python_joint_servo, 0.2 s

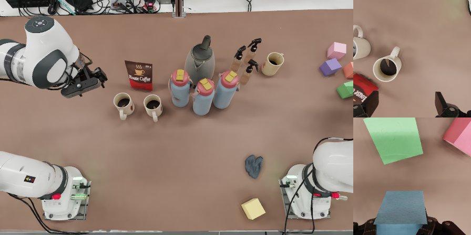R joints -23 14 -16 -130 -11 126 -31, 326 -850 92, -36 0 -93, 0 -100 -1, 54. L joints -15 -31 -13 -150 -7 120 135, 332 358 263, 1 0 -100, -39 92 0, 85. Camera -89 8 1036, 36 2 -93, -1 -100 -2
right.servo_j([-0.401, 0.244, -0.282, -2.267, -0.186, 2.206, -0.547])
right.gripper.move(0.054)
left.servo_j([-0.262, -0.547, -0.221, -2.625, -0.128, 2.098, 2.348])
left.gripper.move(0.085)

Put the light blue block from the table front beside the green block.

right.servo_j([-0.414, 0.364, -0.281, -2.215, -0.169, 2.266, -0.548])
right.gripper.move(0.014)
left.gripper.move(0.086)
